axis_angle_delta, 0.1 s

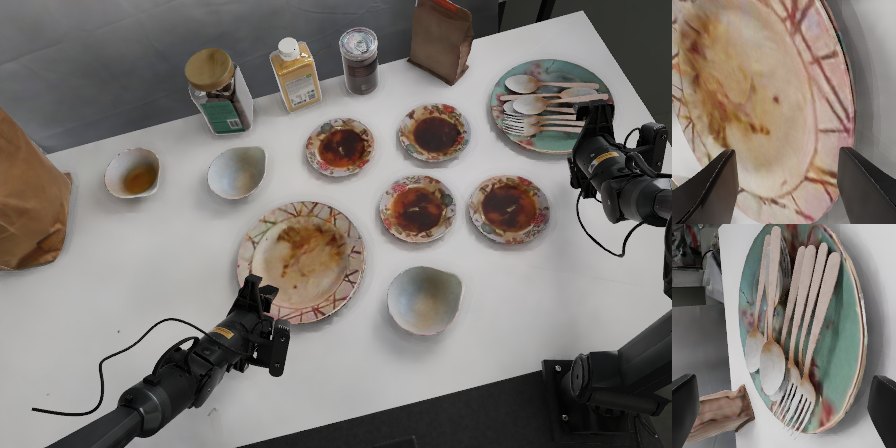R 392 -445 93, 82 -21 -54, -54 7 -84, 94. L 252 139 56, 55 -39 -74, -60 43 -68, 50. Camera -19 -13 838, 44 1 -90, -23 -97 -12

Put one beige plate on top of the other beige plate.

right position: 0.5 0.0 -0.9; rotation: 0.25 -0.97 0.07 8.1; gripper: 9.4
left position: -2.2 1.6 0.1; rotation: 0.42 0.65 0.64 1.8; gripper: 5.0
